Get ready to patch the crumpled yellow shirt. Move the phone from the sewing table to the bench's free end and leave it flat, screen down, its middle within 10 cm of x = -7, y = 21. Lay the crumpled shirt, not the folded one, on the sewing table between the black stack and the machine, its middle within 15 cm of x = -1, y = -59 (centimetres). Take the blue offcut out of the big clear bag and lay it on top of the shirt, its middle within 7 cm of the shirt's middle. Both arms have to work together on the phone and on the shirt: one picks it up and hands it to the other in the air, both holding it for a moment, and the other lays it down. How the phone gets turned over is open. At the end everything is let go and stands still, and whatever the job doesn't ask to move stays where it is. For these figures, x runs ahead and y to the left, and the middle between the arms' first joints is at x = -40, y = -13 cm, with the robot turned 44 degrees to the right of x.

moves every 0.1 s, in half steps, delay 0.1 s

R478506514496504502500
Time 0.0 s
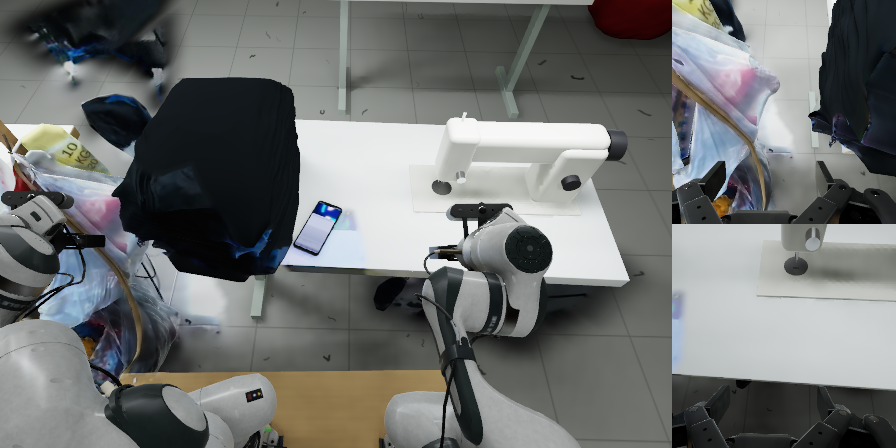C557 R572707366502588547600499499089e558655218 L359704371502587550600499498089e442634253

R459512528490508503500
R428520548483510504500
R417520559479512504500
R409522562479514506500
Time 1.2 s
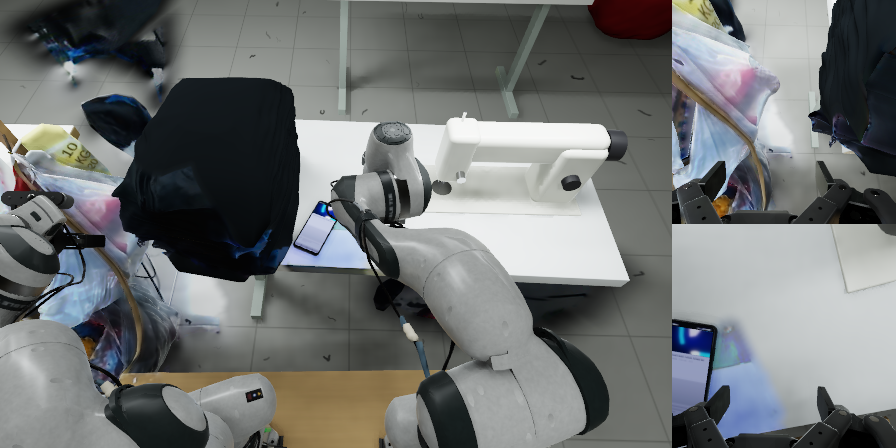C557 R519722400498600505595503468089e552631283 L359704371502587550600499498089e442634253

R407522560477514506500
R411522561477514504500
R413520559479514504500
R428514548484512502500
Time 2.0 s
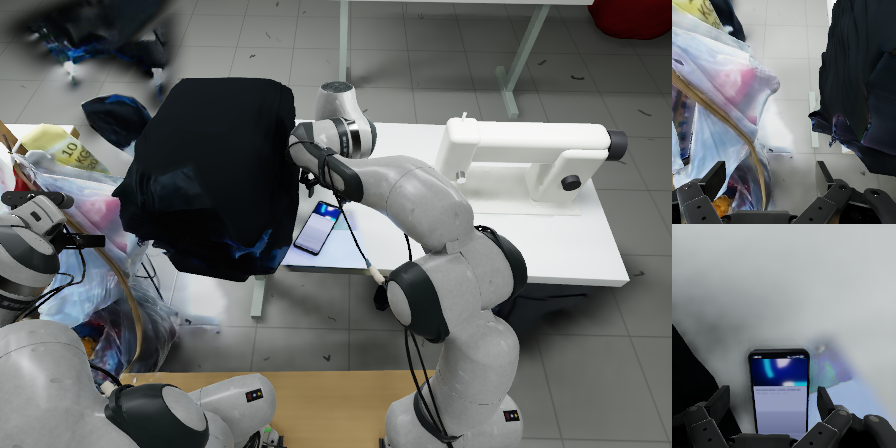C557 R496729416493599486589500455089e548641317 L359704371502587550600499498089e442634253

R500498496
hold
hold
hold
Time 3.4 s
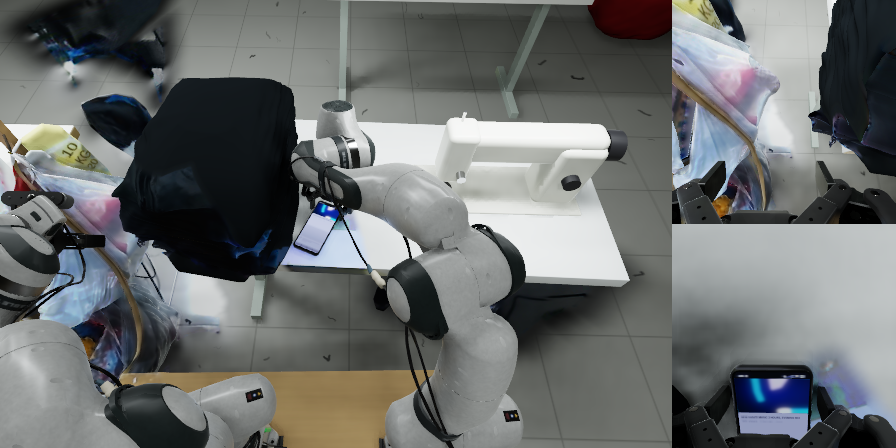C557 R496742414493599485590500457088e548642318 L359704371502587550600499498089e442634253

R502502500502498498471
R502500500500500500473
R500508498498500500483
R500508498498500500482
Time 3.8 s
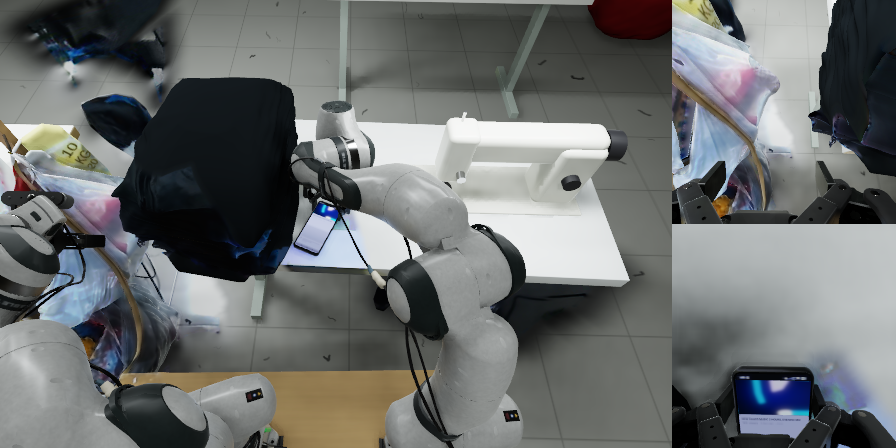C557 R496741415493599486591500458078e548642318 L359704371502587550600499498089e442634253

R500508498500500500482
R500508498
R500508498
R500508498
R500508498
R500508498
R500508498
R500508498
R500508498
R500508498
R500508498
R500508498
R500508498
R512506497500494500490
R522504498500488500490
R540504498498480500490
R500500500500500500490
R500500500500500500490
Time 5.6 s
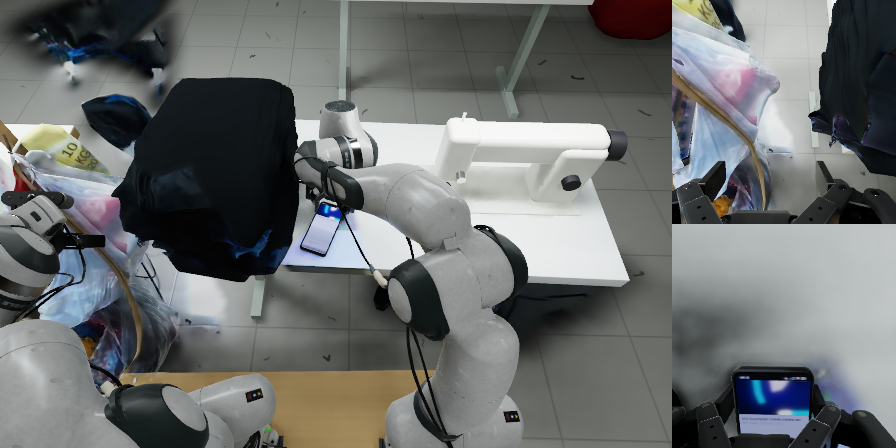C557 R499741415494599485593501464078e549642318 L359704371502587550600499498089e442634253

R488500499
R494500499
hold
R494500501
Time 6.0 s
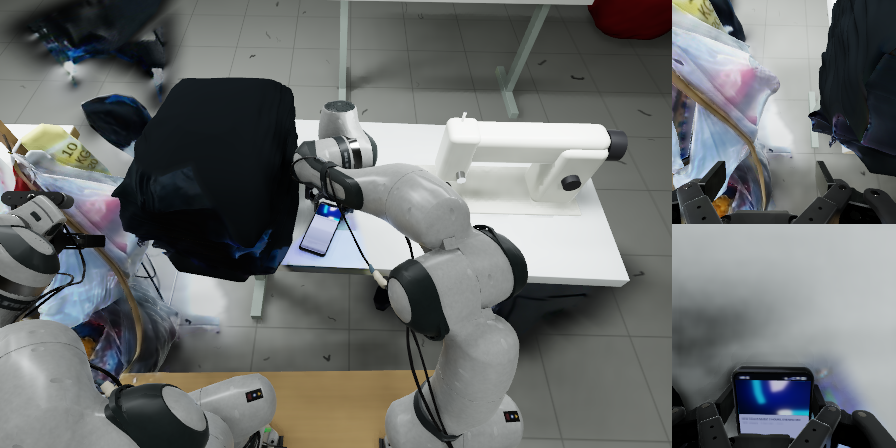C557 R497741414494599485594501465078e548642318 L359704371502587550600499498089e442634253

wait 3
R502494500
R502488500
R518488500500492500490
R534492500500486498490
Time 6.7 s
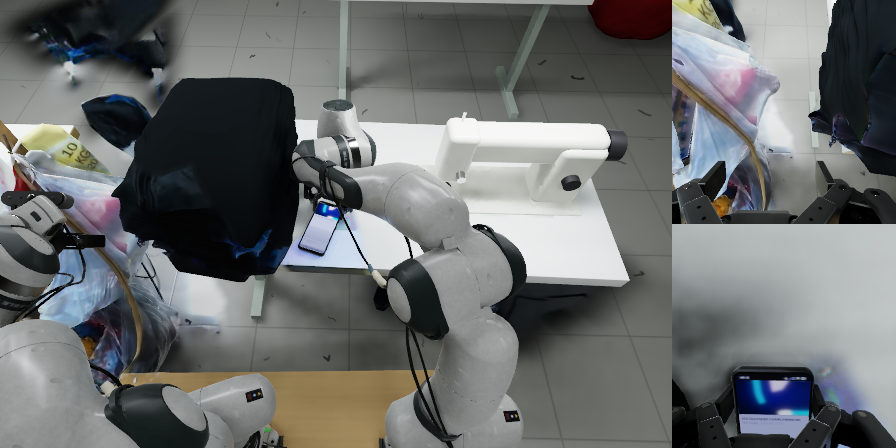C557 R498740415494599485594501467078e549642318 L359704371502587550600499498089e442634253

R542496501498484498490
R538498498498484498490
R524500499500490500490
R514506500
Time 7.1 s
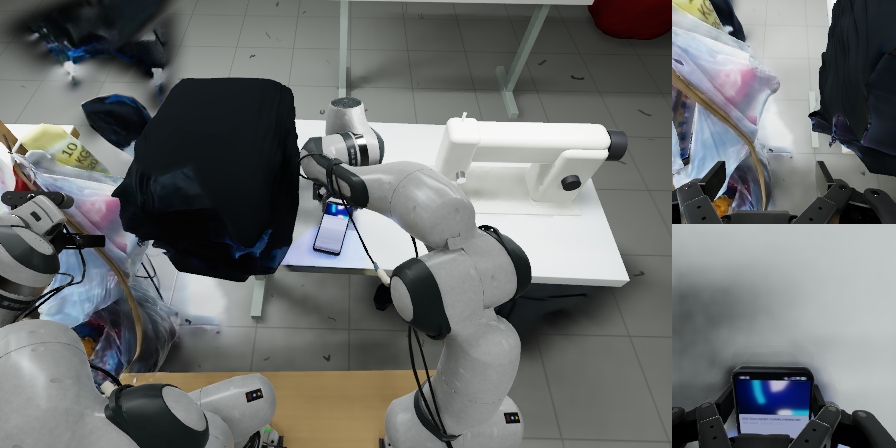C557 R506740415497599484597500477078e550641318 L359704371502587550600499498089e442634253

R504504498502500500514
R500500498500500500511
R500498498500500500511
R500498498500500500505
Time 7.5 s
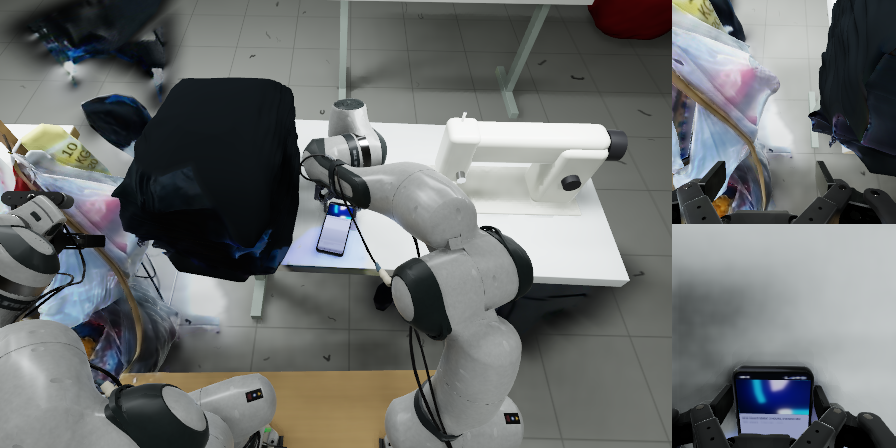C557 R506741415496599484597500477089e550641317 L359704371502587550600499498089e442634253

hold
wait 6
R497500488506500499500
R494500477512500497500
R491498457523500494500
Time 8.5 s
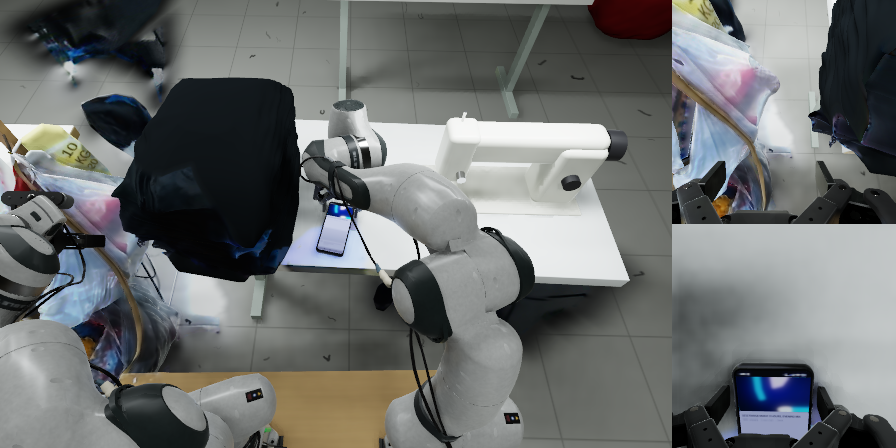C557 R505740412498599490597500477089e550638309 L359704371502587550600499498089e442634253

R490500447529500493500
R490504441531500491500
R490504443529500491500
R492504459523500494500
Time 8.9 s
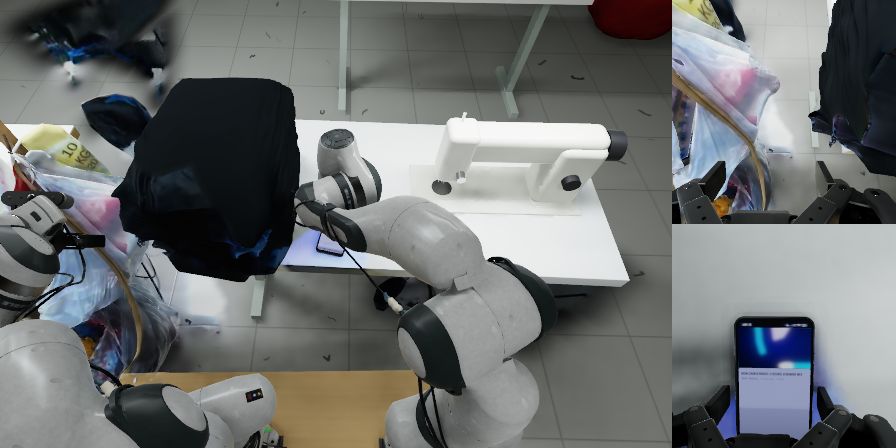C557 R502740400503599511597500477089e550632294 L359704371502587550600499498089e442634253

R493504469519500496500
R499504488508502497471
R500502498502500498471
R502498504500500500474
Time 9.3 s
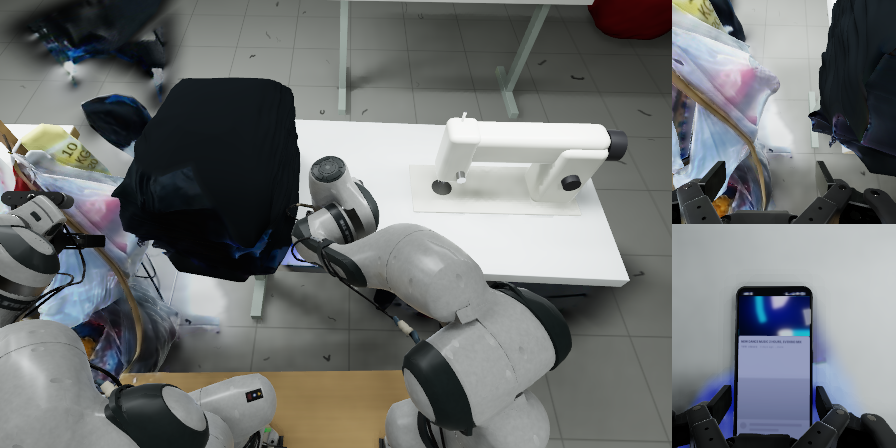C557 R502741397504599517597500477077e550631287 L359704371502587550600499498089e442634253

R500500504500500500483
R498500502500500500483
R498500502500500500483
hold
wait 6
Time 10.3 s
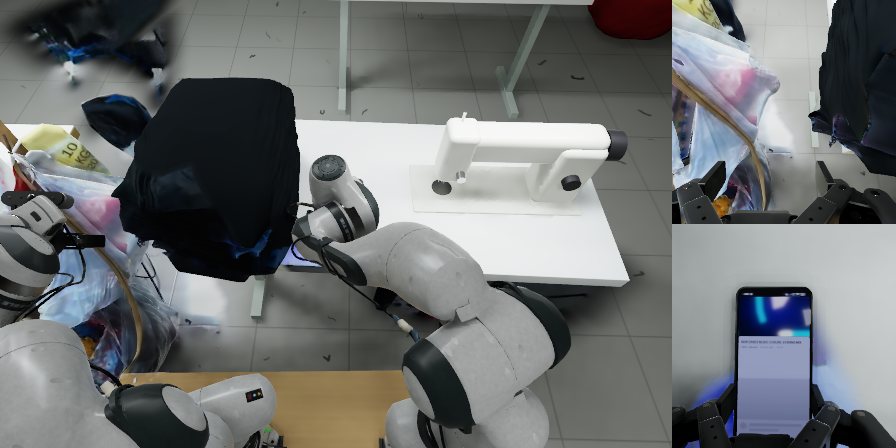C557 R502741398504599517597500477077e550631285 L359704371502587550600499498089e442634253

hold
R498474496499496508490
R499450492498492516490
R503412474497488528490 L505496490499502494500
R505400456494486534490 L510492483497504490500
R510412429494482540490 L513482471494506481500
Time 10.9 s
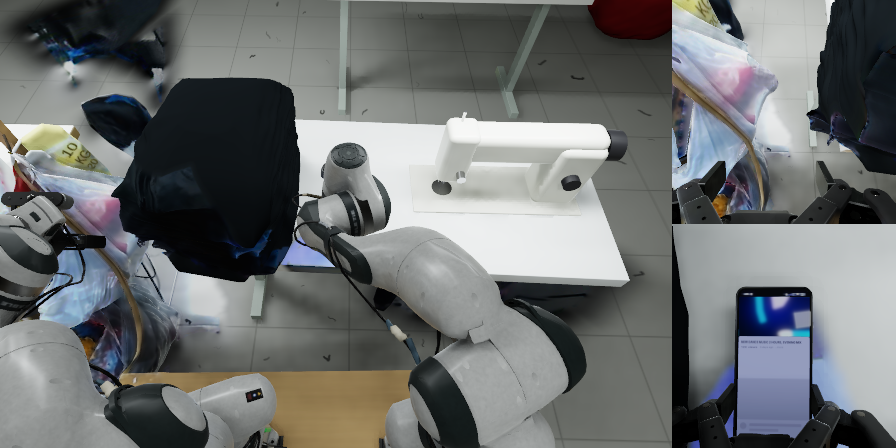C557 R502723392483598513597519486077e554631273 L360703368508587548600493496089e441634253

R520430412494482540490 L518480466493508475500
R525446400496484538490 L520478460491510471500
R523444400498484538490 L519476458491510471500
R521446398496484538490 L521474458491510471500
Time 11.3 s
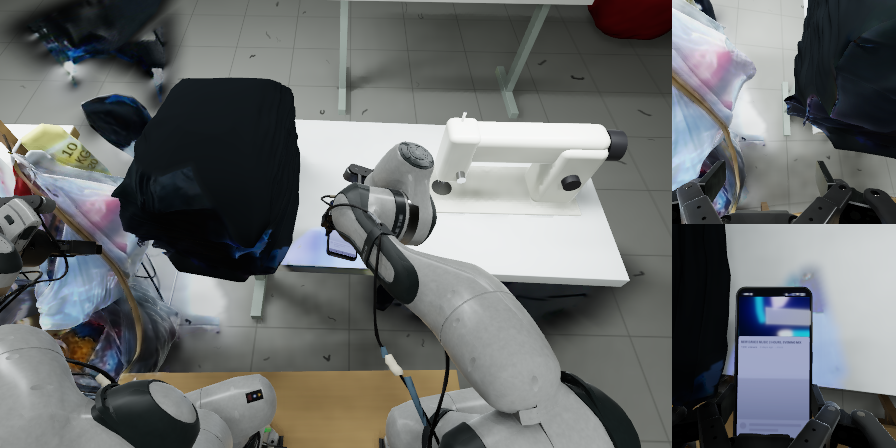C557 R507712375459591508591541494077e561633255 L364700361526587542597475492089e438634255

R525448400496484538490 L521474456491510471500
R521446400496484538490 L523476456491510469500
R515444399496484538490 L521476458491510469500
R501442398496484538490 L521474458491510469500
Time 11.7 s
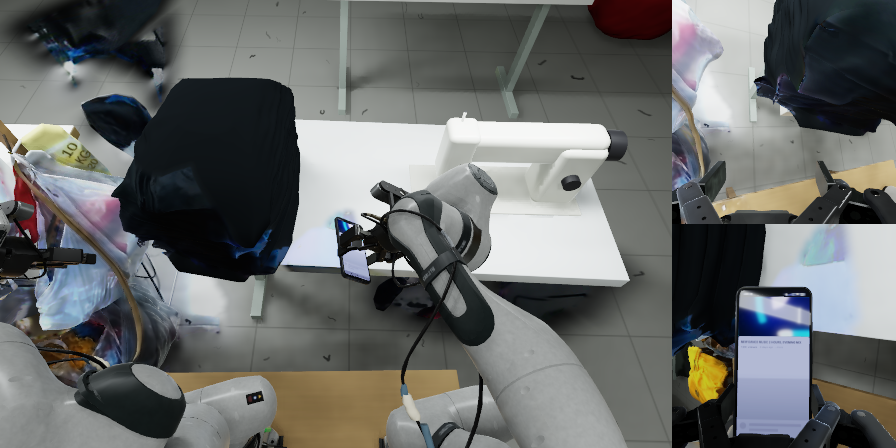C557 R512700352434575497575566503077e571643235 L370694350550580533587451488089e434633260

R489442400496484538490 L521474458491510471500
R462444405496486538490 L522474460491510471500
R447446412496486536490 L524476460491508471500
R424452425497490530490 L526476465491508469500
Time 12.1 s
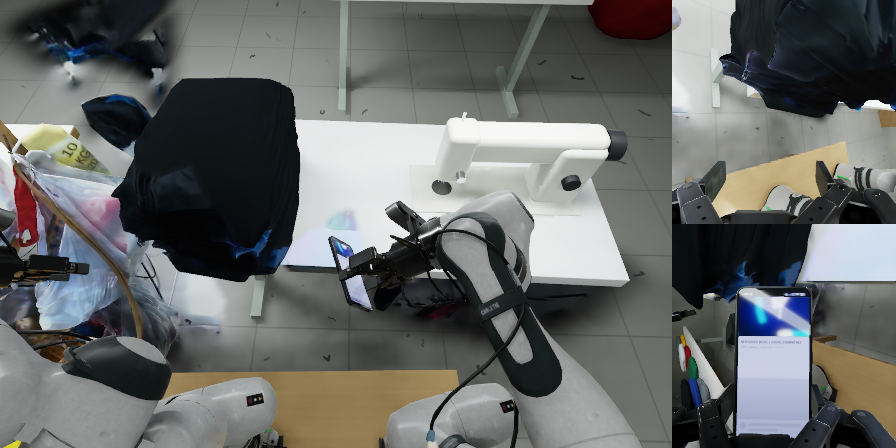C557 R504688333419557488556582507077e578652224 L375689341568569524573433487089e429632269

R412454438497492526490 L528476467491510469500
R399462453498494522490 L530478469491510471500
R393468462498496520490 L531478473491510471500
R389472470498498518490 L535478476491508471500
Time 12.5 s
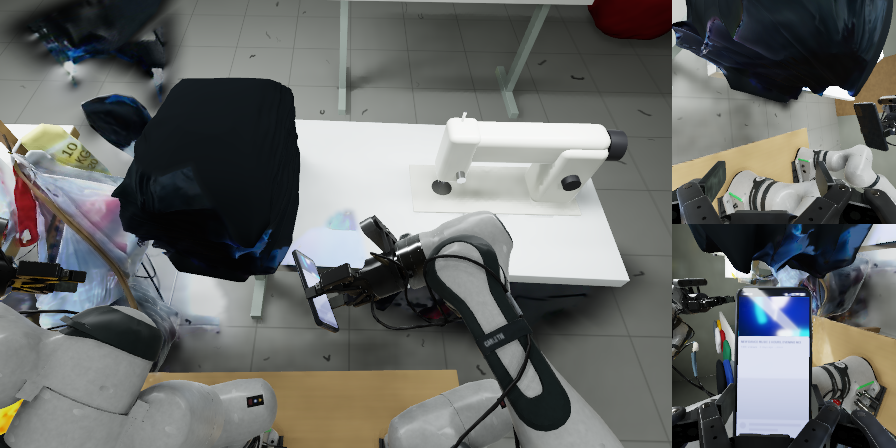C557 R486682324413545483545589508077e583656222 L382686335581556515558419488089e426632277

R388472472498498520490 L535480476491508469500
R388476476496500522490 L538482482491510471500
R387480484496502522490 L540482484491510469500
R384486489498506522490 L545484491491508471500
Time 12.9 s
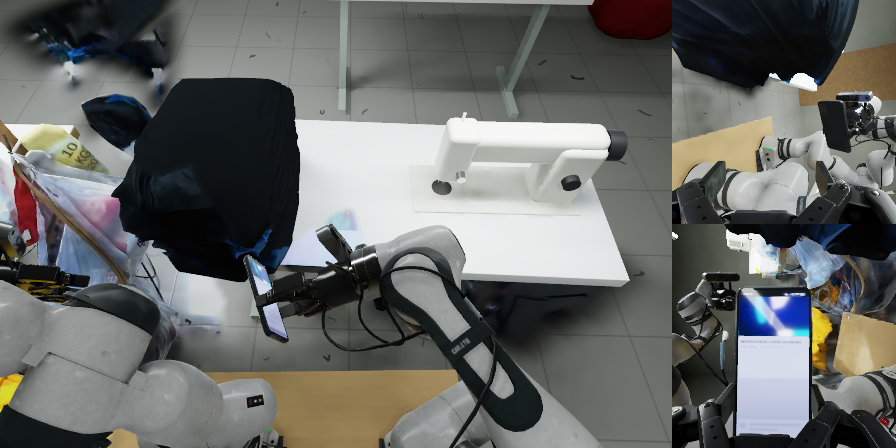C557 R460677318407531482531595505077e584652228 L391681330594535504535407491089e424632284

R384486491499508524490 L549486495493508471500
R384492497497510526490 L553486496493508471500
R383496501497512528490 L555486498491508469500
R385496507497514528490 L548488499491508471500
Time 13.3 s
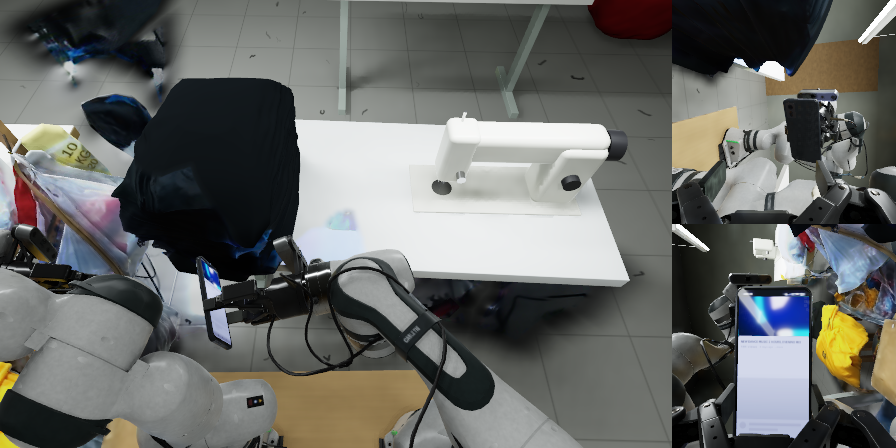C557 R439677317402516487516599502077e580644237 L401678329599516497516401495089e424633287

R386496508497514526490 L544490499493506475500
R409494506498512520490 L534490500494506481500
R429496506498510516490 L528492499496504485500
R469496505499506510490 L514496500497502492500
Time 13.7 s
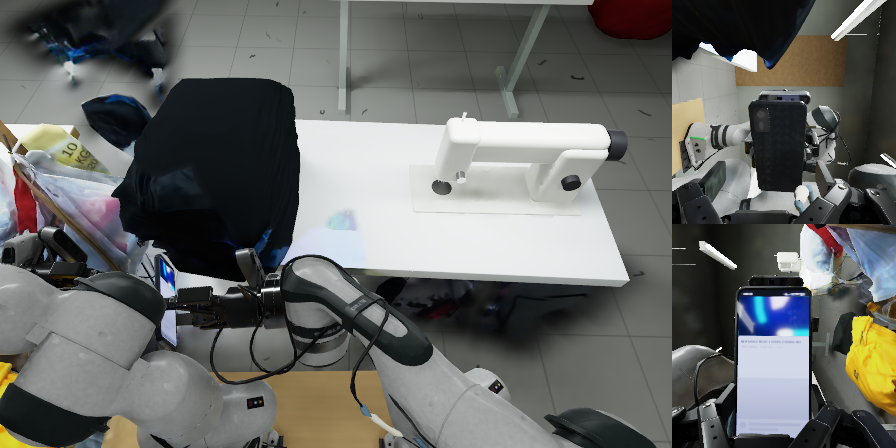C557 R419677317400501494501600499077e569636247 L409677329600500492500400500089e424633287

R492496503 L504498500
R506494505
R504492500
R504494500
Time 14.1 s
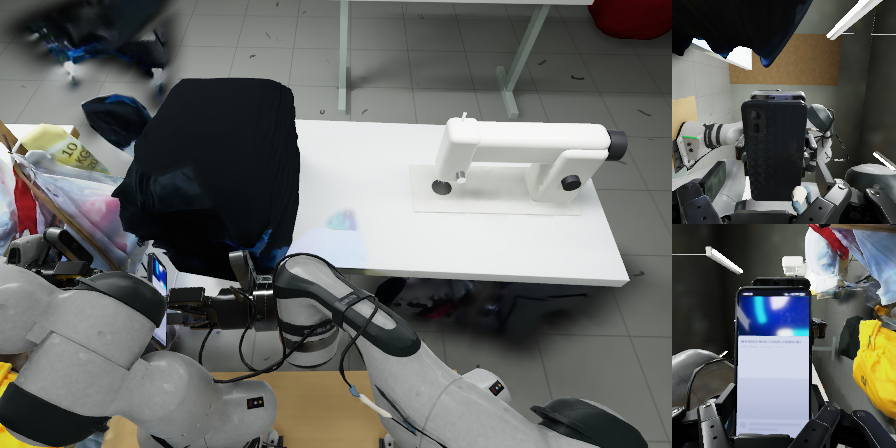C557 R418677318400501495501600499077e567635248 L409677329600500492500400500089e424633287

R504496500
R504498500
hold
hold
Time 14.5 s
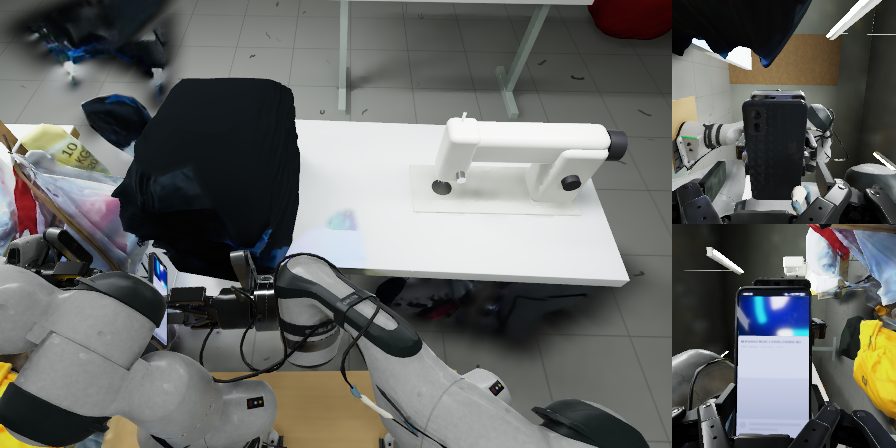C557 R419676318400500495500600499077e567636248 L409677329600499492499400500089e424633287

hold
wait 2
L516498500
L532498500
L547500497
